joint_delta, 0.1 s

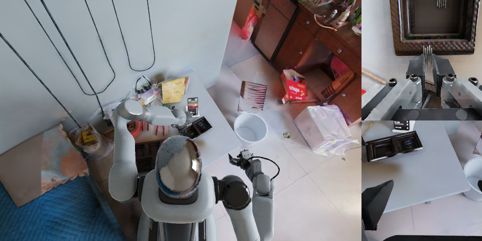R joints -120 71 71 135 24 -29 -34, 293 -333 251, 77 23 -59, 28 -96 -1, 98. L joints -28 -83 102 -77 -110 39 -10, 489 -11 67, 9 -11 -99, -82 -57 -1, 11. Camera -170 -4 1485, 47 0 -88, 3 -100 1

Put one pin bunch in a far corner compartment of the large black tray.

L474517535443480466487497
